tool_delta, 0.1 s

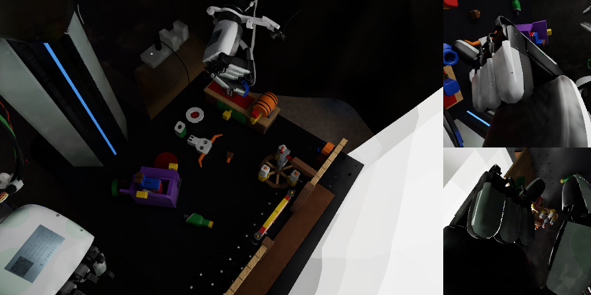R -199 449 65, 24 91 34, -82 0 58, 23, tips 38 96 69, 40 48 74, 24 75 5, 40 72 -8, 55 71 -20. L 55 555 464, 28 93 -25, -59 -3 -81, 14, tips 19 -92 79, 18 -51 80, 14 -73 18, 31 -74 7, 48 -74 -3. Camera 665, 0 88 48, 100 0 0

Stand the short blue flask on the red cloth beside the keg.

R500500500500500500505t500499500i500500500 L499498511501498501486t500500500m500500500
